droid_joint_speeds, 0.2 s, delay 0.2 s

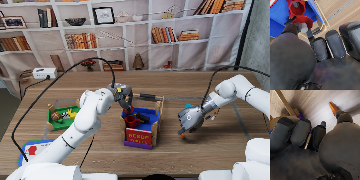R joints 4 -56 -75 -79 -113 56 -55, 480 -212 58, 34 2 -94, 7 -100 0, 32, tips -61 -143 232, -59 -184 231, -28 -136 138, -7 -141 132, 7 -152 120. L joints 39 40 33 -135 59 29 -57, 501 57 220, 3 -10 -99, 100 3 3, 14, tips -60 156 218, -61 179 218, -32 148 126, -15 158 120, 5 162 111. Camera -182 47 963, 73 -2 -68, -4 -100 -1

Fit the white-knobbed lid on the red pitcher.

[0.00, 0.00, 0.00, 0.00, 0.00, 0.00, 0.00, 0.65, 0.000, 0.000, 0.000, 0.000, 0.000, 0.000, 0.000, 0.000, 0.000, 0.000, 0.000, 0.000, 0.000, 0.000, 0.000, 0.06, 0.03, 0.11, 0.05, 0.07, 0.06, 0.16, 0.89, 0.000, 0.000, 0.000, 0.000, 0.000, 0.000, 0.000, 0.000, 0.000, 0.000, 0.000, 0.000, 0.000, 0.000, 0.000]
